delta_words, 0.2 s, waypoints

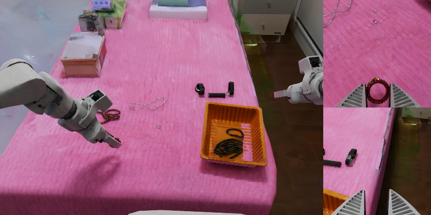R 416 652 749, -9 71 70, 99 -1 13, 36. L -169 716 596, 34 89 30, 67 0 -75, 37. Camera 805, -1 69 73, 100 2 0

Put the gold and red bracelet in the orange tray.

R right 0 tipaway 0 open 2 L right 27 up 11 away 6 ccw 1 close 4
